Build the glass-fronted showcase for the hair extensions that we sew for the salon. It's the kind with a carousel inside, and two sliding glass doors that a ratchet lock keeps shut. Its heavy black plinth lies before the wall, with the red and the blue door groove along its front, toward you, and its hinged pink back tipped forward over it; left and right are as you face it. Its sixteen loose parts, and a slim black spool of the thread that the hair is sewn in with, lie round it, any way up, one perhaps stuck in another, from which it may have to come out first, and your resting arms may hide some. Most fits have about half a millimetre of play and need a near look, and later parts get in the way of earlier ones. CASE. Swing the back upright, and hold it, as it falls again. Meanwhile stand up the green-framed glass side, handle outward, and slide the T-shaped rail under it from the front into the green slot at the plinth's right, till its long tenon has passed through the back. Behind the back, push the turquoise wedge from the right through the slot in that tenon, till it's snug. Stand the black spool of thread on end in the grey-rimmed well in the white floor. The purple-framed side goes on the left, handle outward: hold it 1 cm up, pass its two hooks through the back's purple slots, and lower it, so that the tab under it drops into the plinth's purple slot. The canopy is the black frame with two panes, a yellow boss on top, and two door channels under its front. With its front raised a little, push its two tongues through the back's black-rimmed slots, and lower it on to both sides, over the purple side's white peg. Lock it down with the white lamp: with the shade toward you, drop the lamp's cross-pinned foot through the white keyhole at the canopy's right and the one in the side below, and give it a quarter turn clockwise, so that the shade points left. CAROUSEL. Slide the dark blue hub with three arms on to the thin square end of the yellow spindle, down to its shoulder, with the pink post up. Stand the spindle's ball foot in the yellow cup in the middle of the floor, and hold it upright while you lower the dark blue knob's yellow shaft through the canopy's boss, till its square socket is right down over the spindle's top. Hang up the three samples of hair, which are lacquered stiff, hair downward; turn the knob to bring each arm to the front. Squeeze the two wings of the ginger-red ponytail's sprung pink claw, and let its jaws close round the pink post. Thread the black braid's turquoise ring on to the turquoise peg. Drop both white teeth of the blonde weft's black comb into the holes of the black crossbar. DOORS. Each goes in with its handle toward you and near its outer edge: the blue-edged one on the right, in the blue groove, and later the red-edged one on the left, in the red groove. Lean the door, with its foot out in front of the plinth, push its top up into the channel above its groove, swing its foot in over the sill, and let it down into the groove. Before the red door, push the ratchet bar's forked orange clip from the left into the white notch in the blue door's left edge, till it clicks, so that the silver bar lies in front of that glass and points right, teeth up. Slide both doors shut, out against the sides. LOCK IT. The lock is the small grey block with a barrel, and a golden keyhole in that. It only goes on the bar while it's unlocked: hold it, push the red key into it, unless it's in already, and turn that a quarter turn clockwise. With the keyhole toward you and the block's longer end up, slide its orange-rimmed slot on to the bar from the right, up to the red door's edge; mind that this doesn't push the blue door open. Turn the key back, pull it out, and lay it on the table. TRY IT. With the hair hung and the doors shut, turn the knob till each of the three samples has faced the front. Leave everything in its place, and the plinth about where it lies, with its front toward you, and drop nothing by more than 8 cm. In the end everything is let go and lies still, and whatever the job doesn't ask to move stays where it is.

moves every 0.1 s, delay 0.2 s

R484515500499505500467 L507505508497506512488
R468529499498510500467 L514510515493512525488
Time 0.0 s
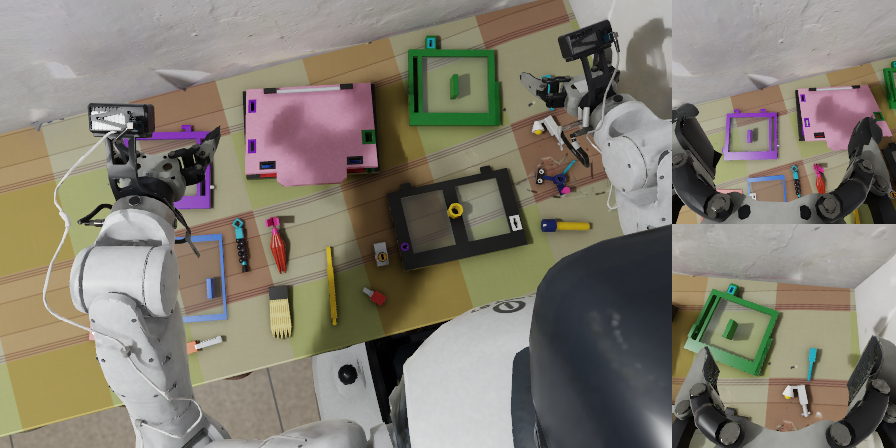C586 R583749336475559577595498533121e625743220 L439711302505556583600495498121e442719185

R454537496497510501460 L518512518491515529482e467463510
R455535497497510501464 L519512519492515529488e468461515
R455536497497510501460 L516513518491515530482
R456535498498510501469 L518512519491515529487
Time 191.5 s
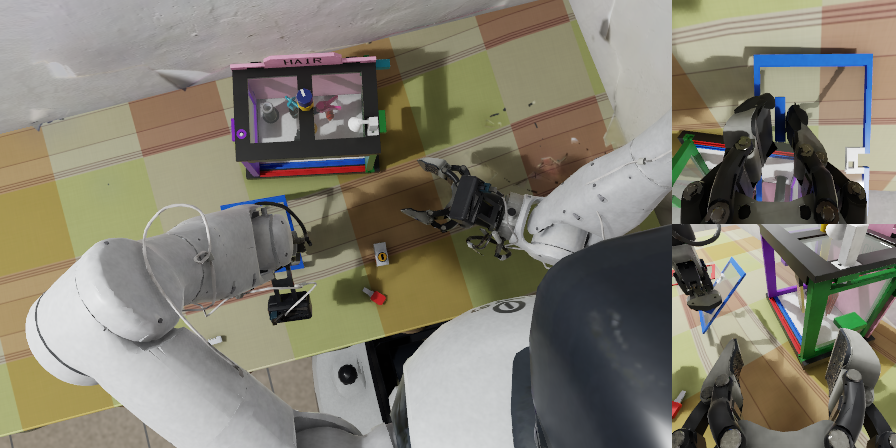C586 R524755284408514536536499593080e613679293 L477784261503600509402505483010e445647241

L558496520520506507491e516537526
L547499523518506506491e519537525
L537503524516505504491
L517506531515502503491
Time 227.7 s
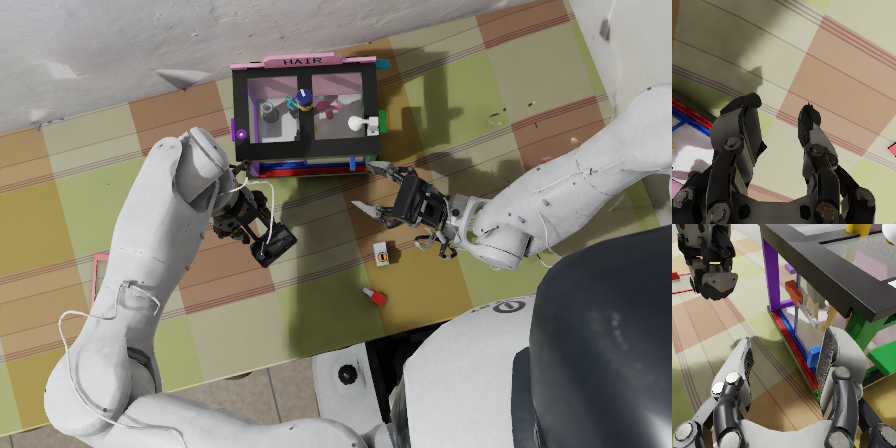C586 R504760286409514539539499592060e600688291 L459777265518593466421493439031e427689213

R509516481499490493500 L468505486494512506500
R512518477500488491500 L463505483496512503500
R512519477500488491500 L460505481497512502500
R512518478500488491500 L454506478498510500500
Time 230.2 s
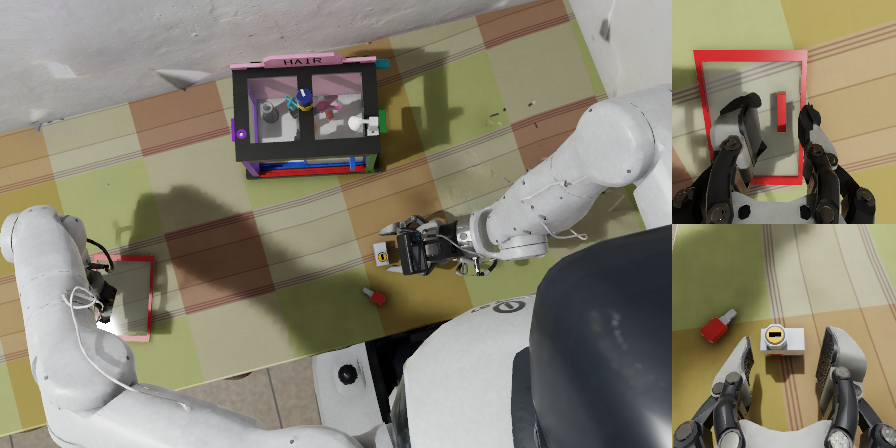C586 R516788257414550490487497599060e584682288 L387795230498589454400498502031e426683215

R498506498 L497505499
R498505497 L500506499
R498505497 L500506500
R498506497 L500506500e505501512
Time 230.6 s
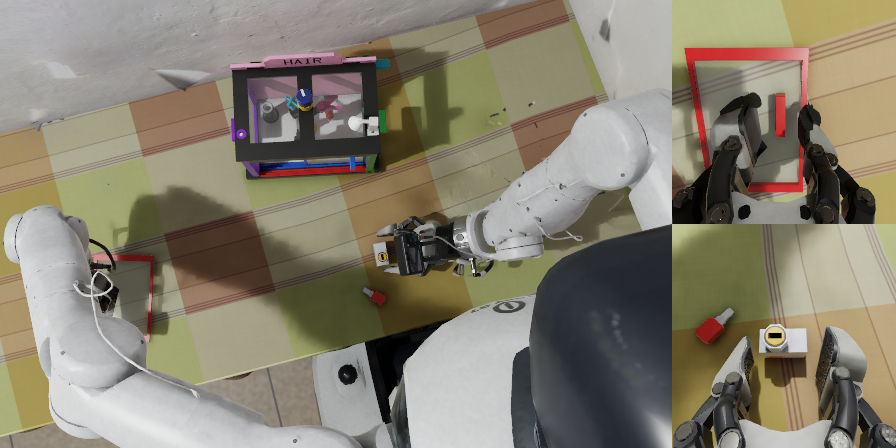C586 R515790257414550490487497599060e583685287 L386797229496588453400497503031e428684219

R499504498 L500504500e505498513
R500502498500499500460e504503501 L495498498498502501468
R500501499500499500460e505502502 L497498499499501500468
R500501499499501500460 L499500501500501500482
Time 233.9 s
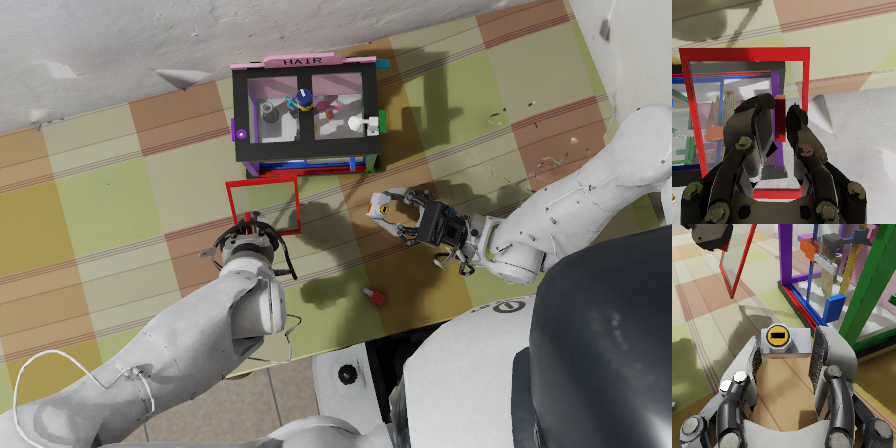C586 R513772277407510536536499593045e604700288 L464776271491582557401496490010e422665203

L510520521513501499491
L502515527513501500491e509522528
L498509531513500501491e510517526
L498507529512501502491
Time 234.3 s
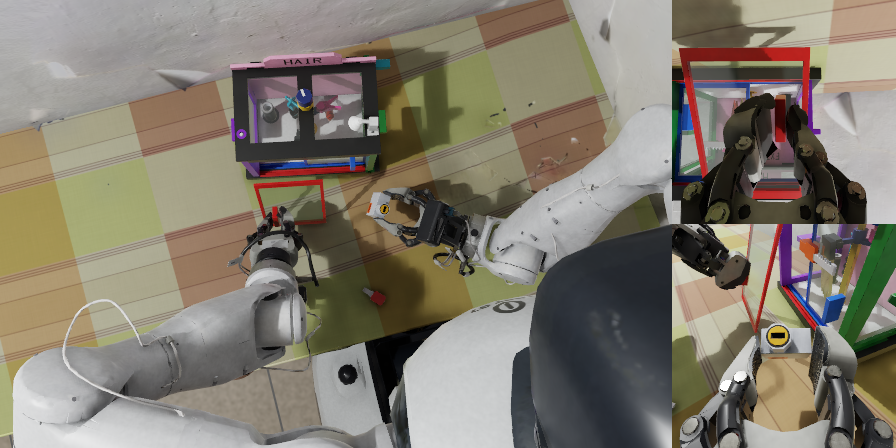C586 R513772278407510536536500593045e605701288 L468783280493571570400500491010e424674213

L499505526510500501491
L498503524509500500491
L499501515505500500491
L499500505
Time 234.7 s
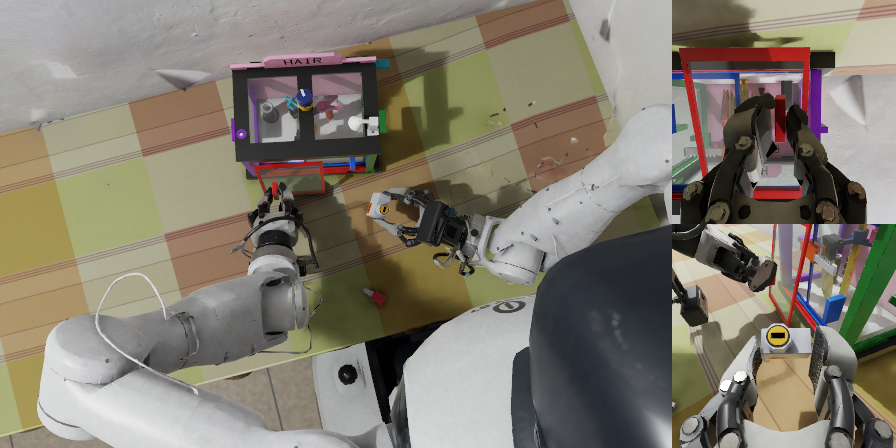C586 R513772278407510536536499593045e605701288 L468784291493559580400500491010e427680219

hold
hold
hold
L500499502
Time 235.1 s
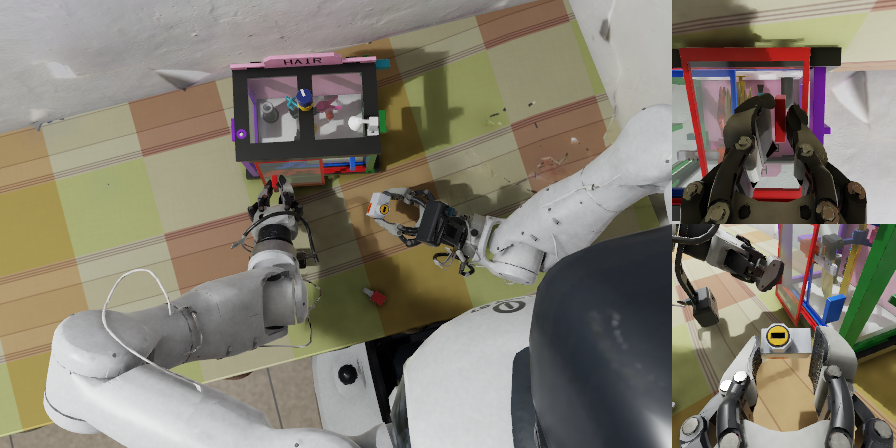C586 R513772278407510536536499593045e605701288 L468784292493558581400500491010e427681221

L500498504501501500491
L499497504
L499497502
L499495500
L499494500e500492504
L499493501501500500491e501493504
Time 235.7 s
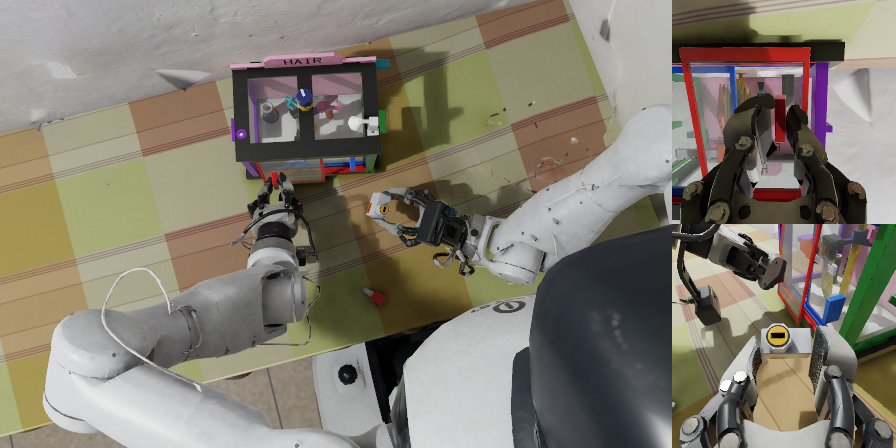C586 R513772278407510536536499593045e605701288 L468783293493558581400500492010e427681221

L501492503503500500491
L500494502
L499498501
hold
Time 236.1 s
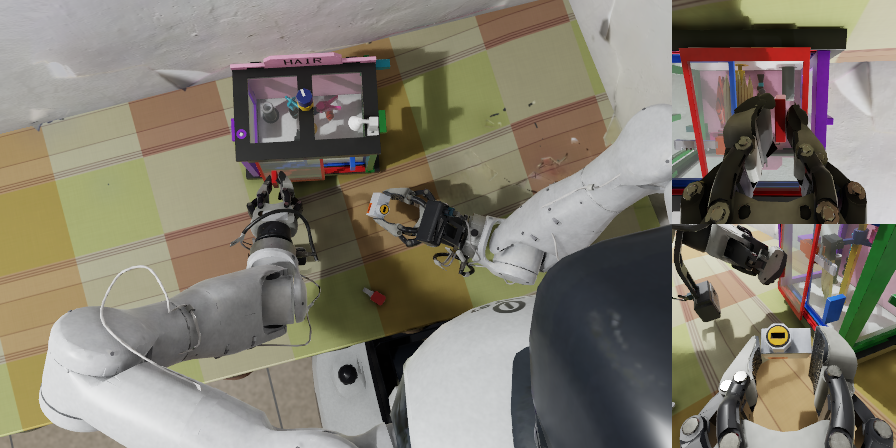C586 R513772278407510536536499593045e605701288 L468781294493556583400500492010e427679221

hold
L499499502502500500491
L498498503504500500491
L499500504505500500491
L500501505505500501491
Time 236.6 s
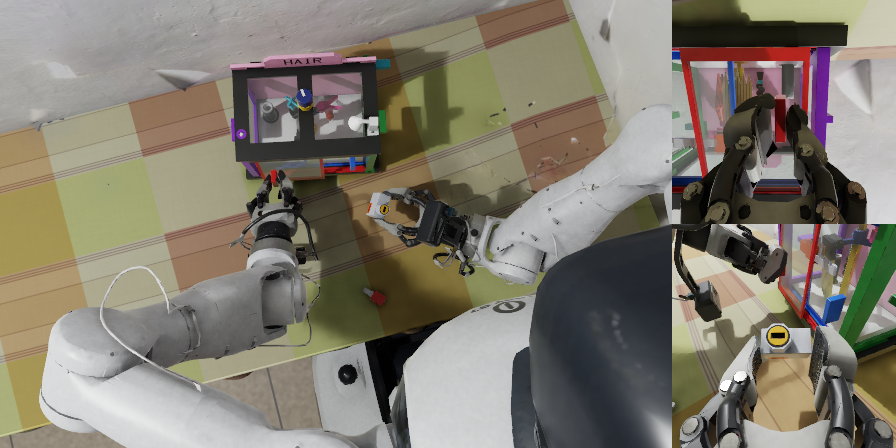C586 R513772278407510536536499593045e605701288 L468780295493554584400500492010e428680221

L501503503504500500491
L500504501
L500503501e503502506
L501501502502500500491e503501507
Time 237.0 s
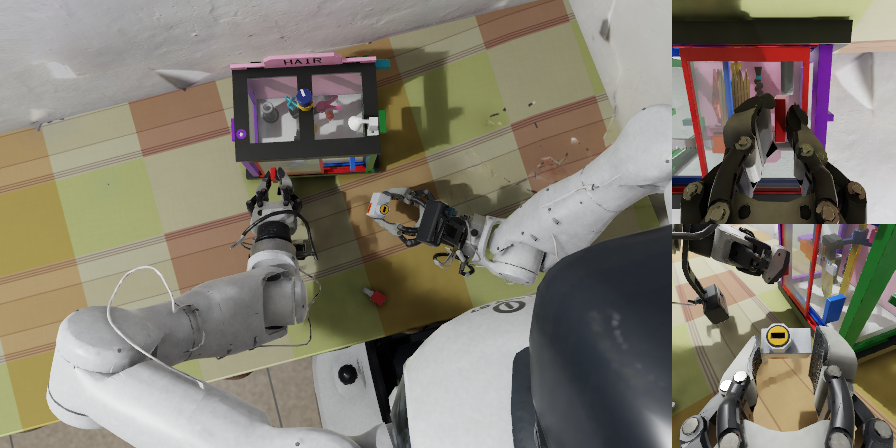C586 R513772278407510536536499593045e605701288 L467781296493550587400501491010e428682222

L501501502
L500501501502501501491
L500501501
hold
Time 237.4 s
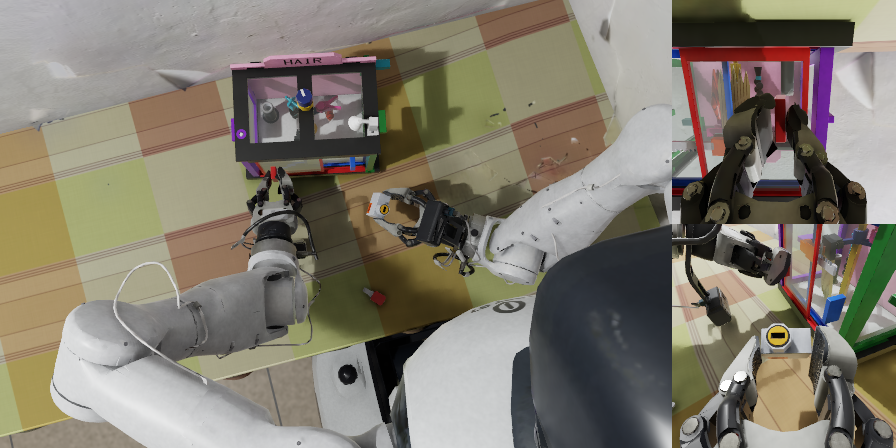C586 R513772278407510536536499593045e605701288 L467781297493547588400500491010e429683223

L501502500
L500503499
L500503498
L500503498
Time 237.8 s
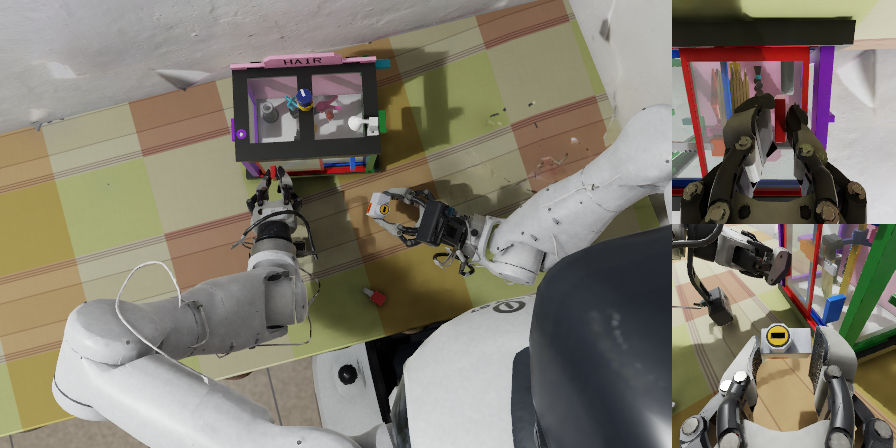C586 R513772278407510536536499593045e605701288 L467781297493547588400500492010e429684224

L500503498
L500503498
L500503498
L500503498
L500503498
L500503498
L500503498
L500503498
L500503498
L500503498
L500503498
L500501499
L500500499
L500501498
L500501498
L500501498499499500491
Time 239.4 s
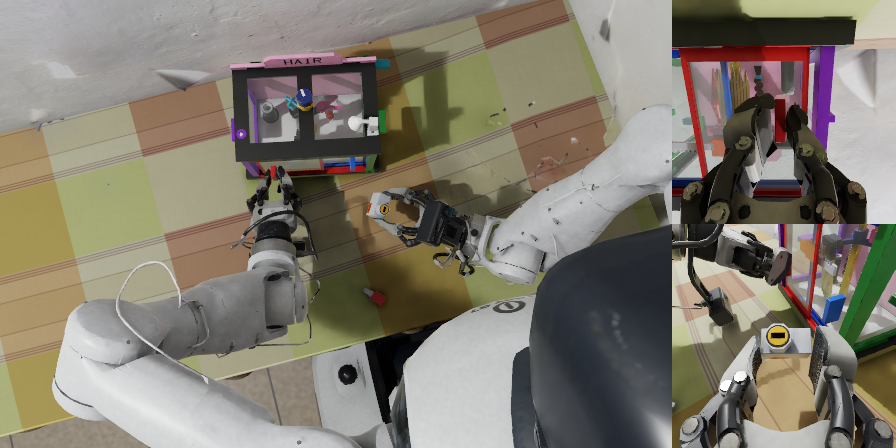C586 R513772278407510536536499593045e605701288 L468781297493547588400500492010e429684224

L500501497
L500502498
L499503498
L499504499
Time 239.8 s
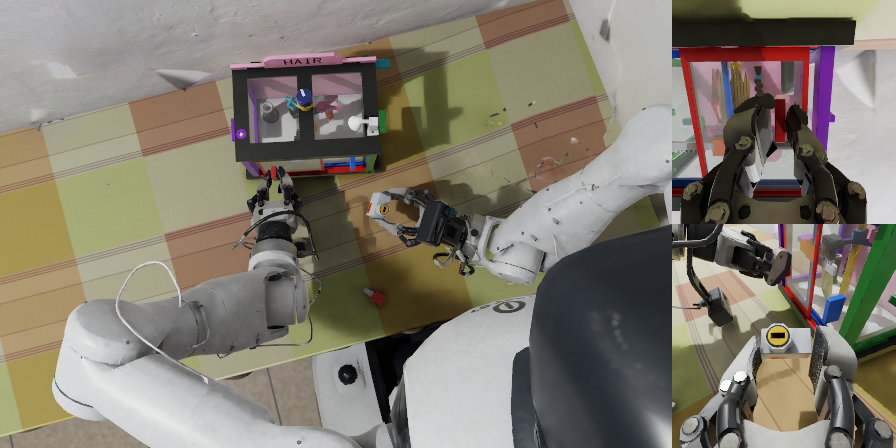C586 R513772278407510536536499593045e605701288 L468781297492547588400500491010e429684224

L499504499
L500504499
L500504498
L500504498
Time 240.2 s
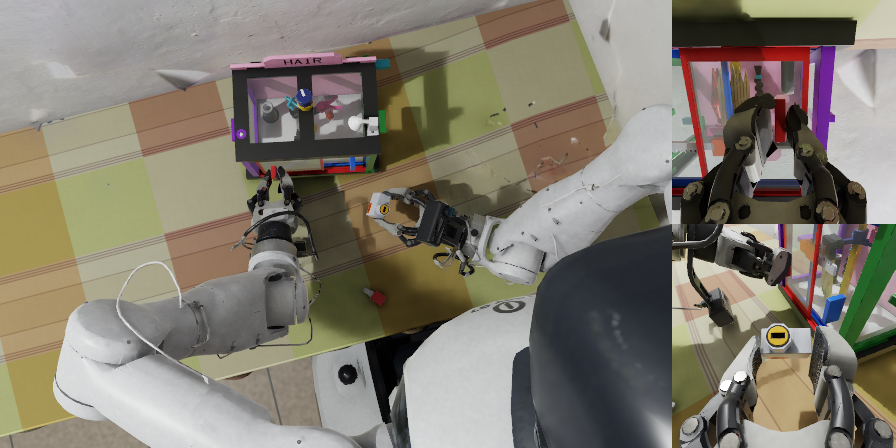C586 R513772278407510536536499593045e605701288 L468781297493546588400500491010e429684223

L499504498
L499504498
L500504498
L500504498
L499504498
L499504498
L500504498
L500504498
L500504498
L500504498
L500503498
L500501498
L500500498
L500499498
L499499498498499500491
L499499498
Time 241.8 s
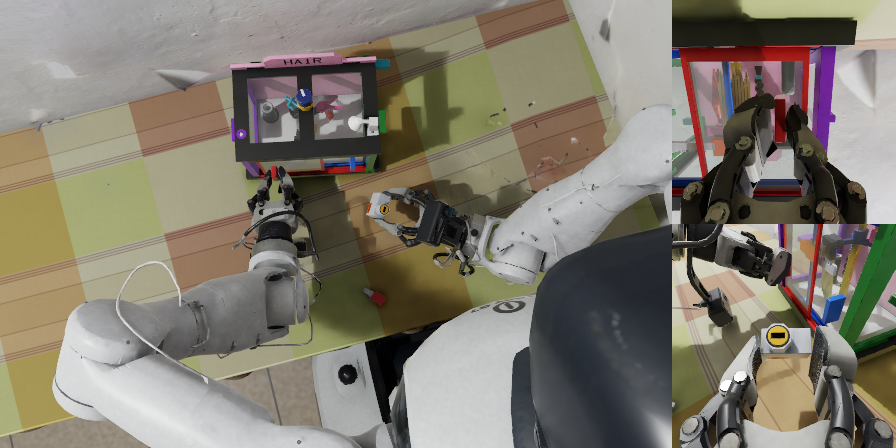C586 R513772278407510536536499593045e605701288 L468781297493547588400500491010e429684223

L499499498
hold
hold
hold
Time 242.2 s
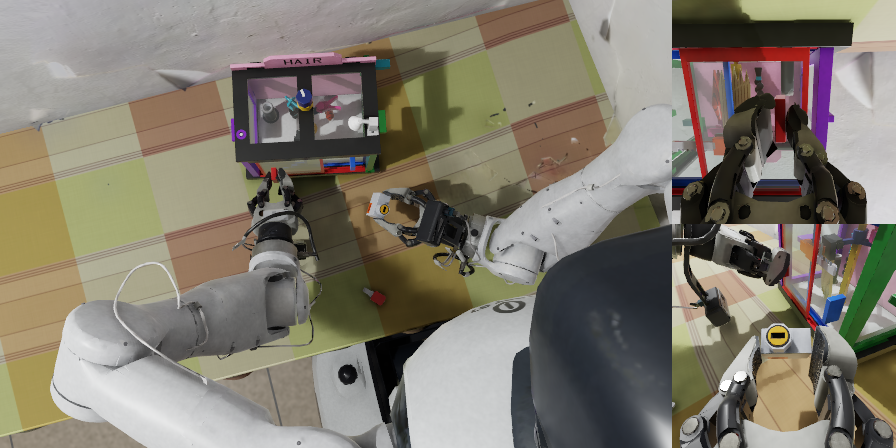C586 R513772278407510536536499593045e605701288 L467781296492549587400500490010e429683223

L499499500
L499499501
L500500502
hold
L500501502
hold
L501502501
L501503500
L501503500
L501503500
L501502500
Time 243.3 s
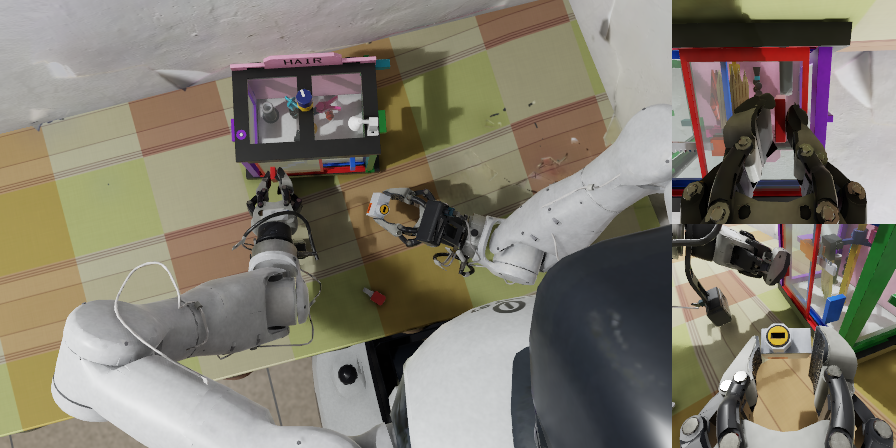C586 R513772278407510536536499593045e605701288 L467781296492548587400500490010e429683223

L501502500
hold
hold
hold
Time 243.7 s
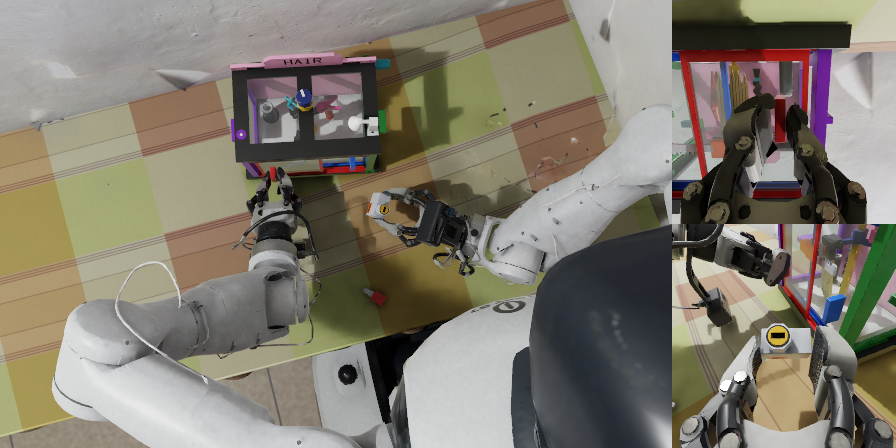C586 R513772278407510536536499593045e605701288 L467781296492548587400500491010e429683223

hold
L499500499
L498500499
L496500499
L495501498
L494501498
L493501499
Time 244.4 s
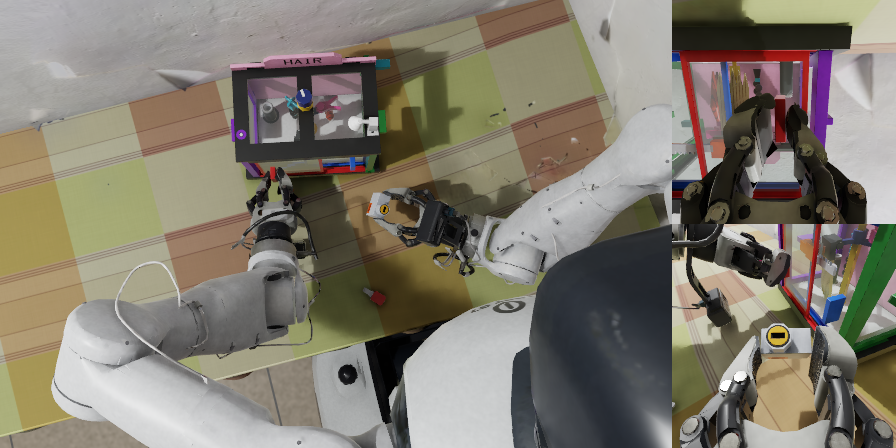C586 R513772278407510536536499593045e605701288 L467782296492548587400501491010e429683223

L494501499499500501514
L496500499499500501511
L497499500500500500508
L498497501
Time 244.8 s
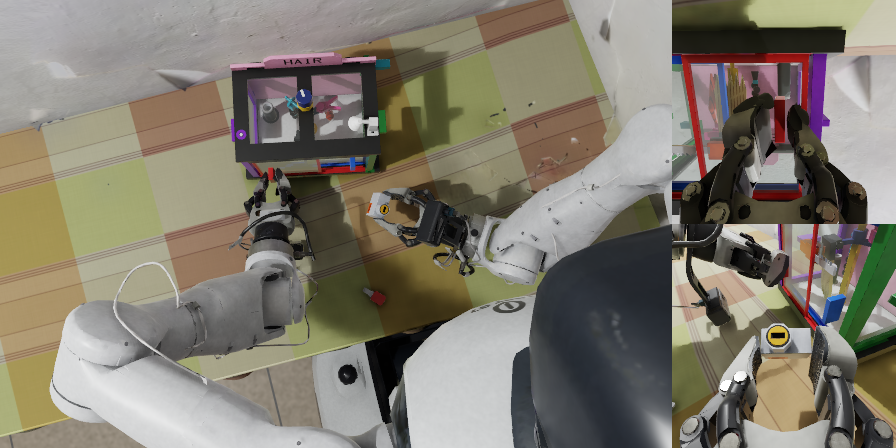C586 R513772278407510536536499593045e605701288 L466783296492550586400500491019e429683223

L498498501
hold
hold
hold
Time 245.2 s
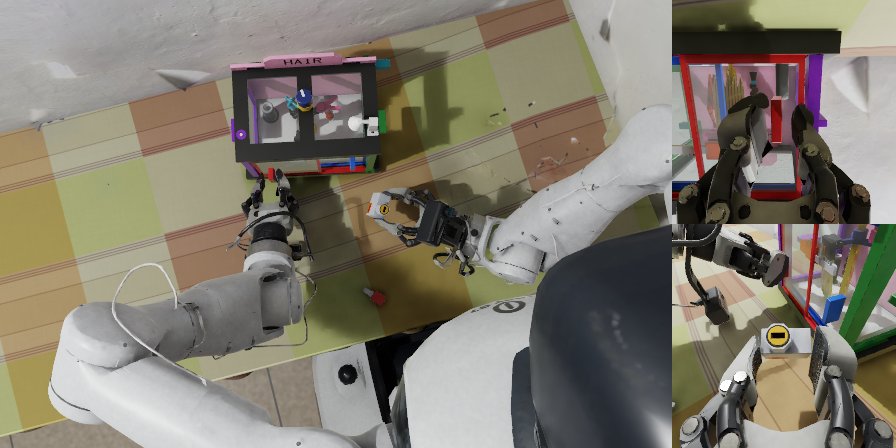C586 R513772278407510536536499593045e605701288 L466782296492549587400500491019e429682223

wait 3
L497500500
L495500500
L496500499
L498501499
hold
hold
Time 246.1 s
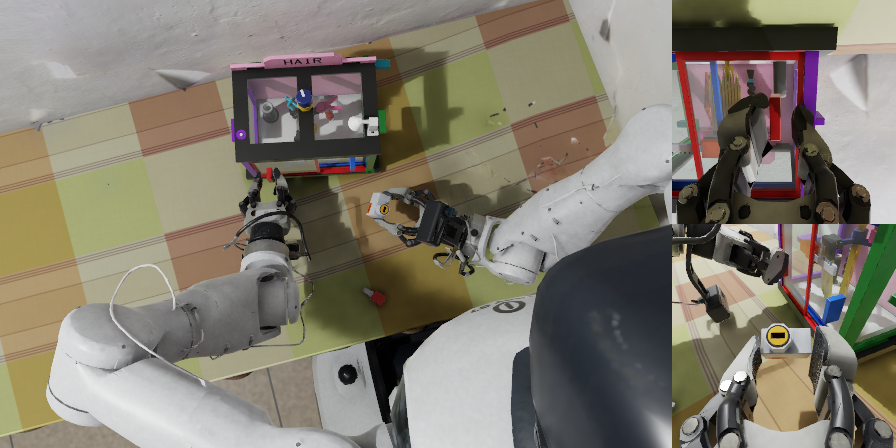C586 R513772278407510536536499593045e605701288 L464782296493549587400500491020e428682222

hold
L502501498
L504500497
L504495488493500500500
L504490480486500499500
L508488478484497496506
L513490477485494494506
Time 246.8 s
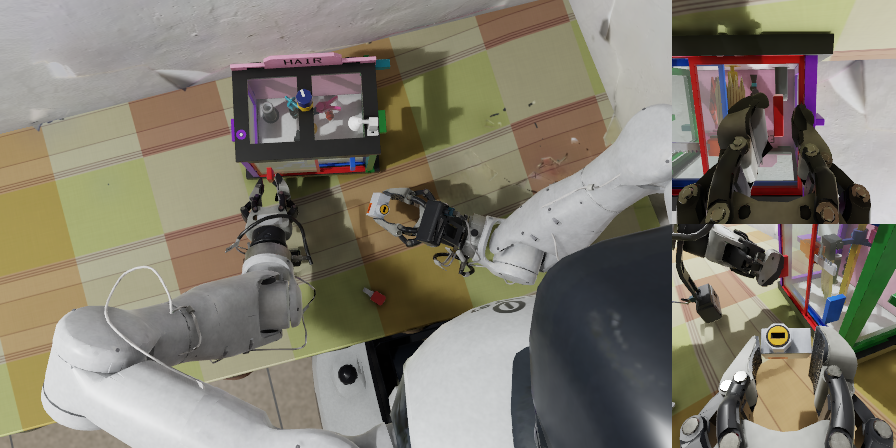C586 R513772278407510536536499593045e605701288 L465781290492559581400499491020e427678221

L526497472485489489516
L535503468485484485513
L542506467485482484507
L541506466484482484500
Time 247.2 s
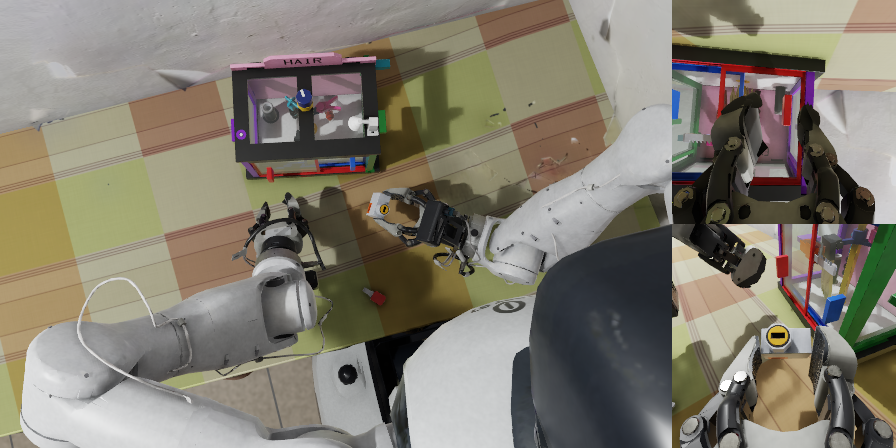C586 R513772278407510536536499593045e605701288 L473781278490577563404509473036e425675217

L543506467484483484500
L542506468483484486500
L542506467482484486500e510513517
L541506468481484487500e511510520
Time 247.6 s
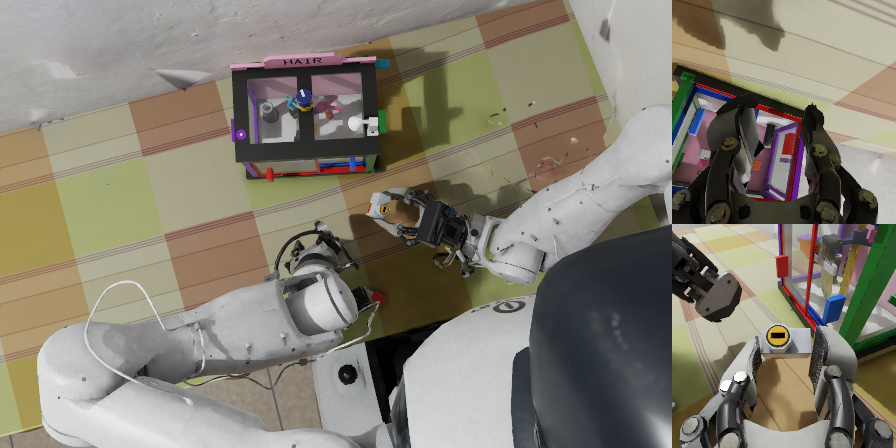C586 R513772278407510536536499593045e605701288 L489785261493592537419517444037e427682219

L540505470481486488500
L539506471480486489500
L538506469479485490500
L538506470479486490500
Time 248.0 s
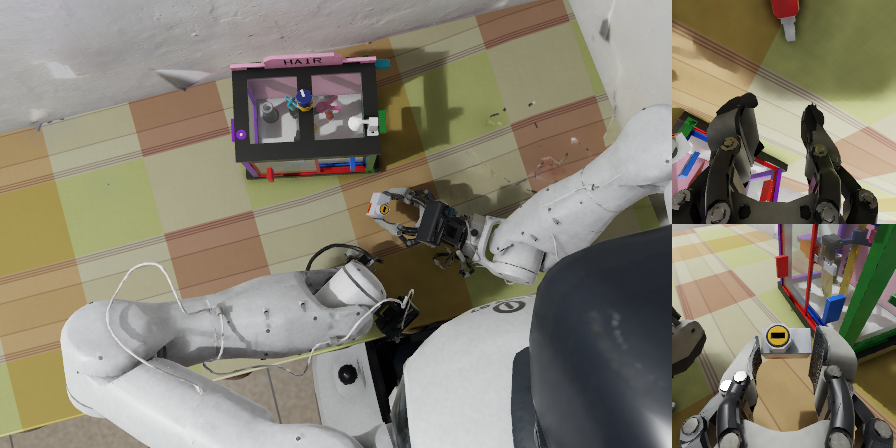C586 R513772278407510536536499593045e605701288 L505788245505600506438508422037e431687224

L523504483488493494500
L507501498497498498500
hold
hold
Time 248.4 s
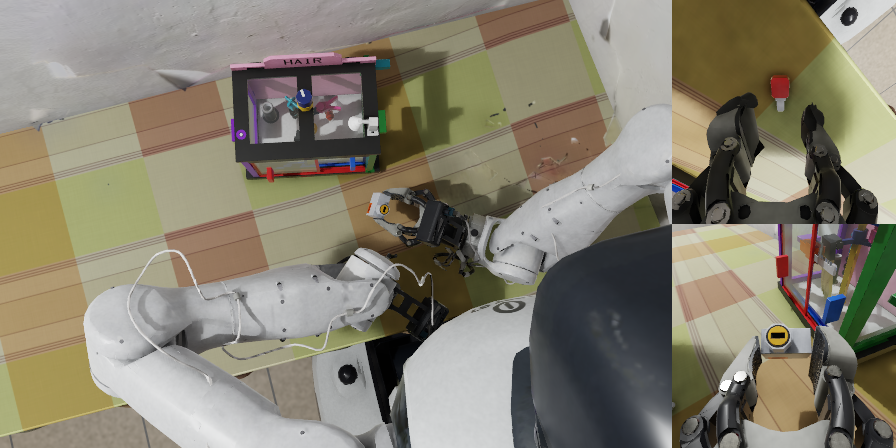C586 R513772278407510536536499593045e605701288 L514790237513598489448497414037e434691228

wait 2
L503509498
L504516498500501500500
L504516496
L503512497
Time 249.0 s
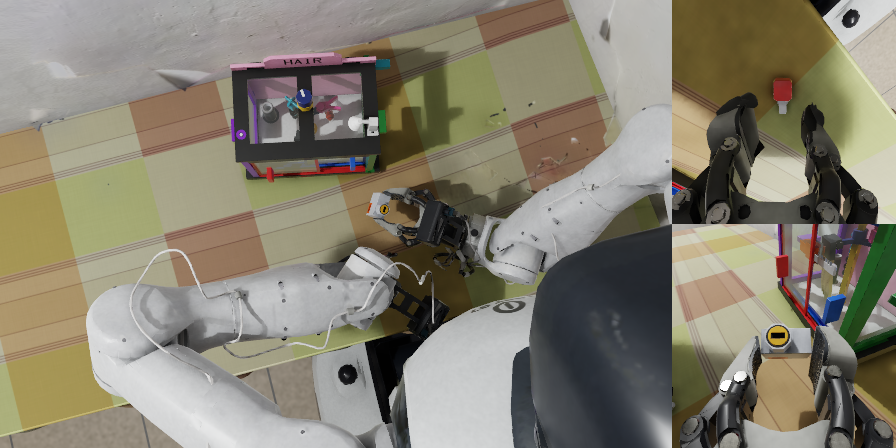C586 R513772278407510536536499593045e605701288 L515793237513598489448497415037e435693228

L503510497
L503509498
L503507498e505501506
L502506499e504500506
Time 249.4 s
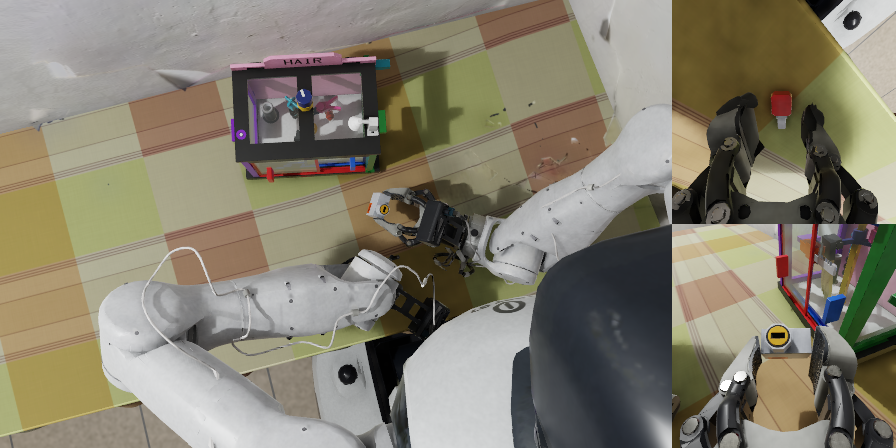C586 R513772278407510536536499593045e605701288 L516797236513598488448497415037e437695229

L501506500
L501506500
L502506498
L501504498
